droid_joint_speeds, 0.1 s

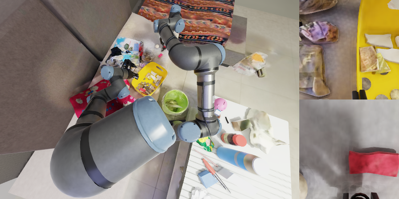R joints -81 -149 -44 -82 97 28, 825 -173 30, -11 10 -99, -35 -94 -6, 26. L joints -63 -86 -142 -29 53 59, 469 110 101, 43 -45 -78, -63 -77 11, 4. Camera 43 44 785, 28 -4 -96, -5 -100 3

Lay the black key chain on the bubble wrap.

[0.00, -0.02, -0.03, 0.06, 0.00, 0.00, 1.00, 0.00, 0.00, 0.00, 0.00, 0.00, 0.00, 1.00]
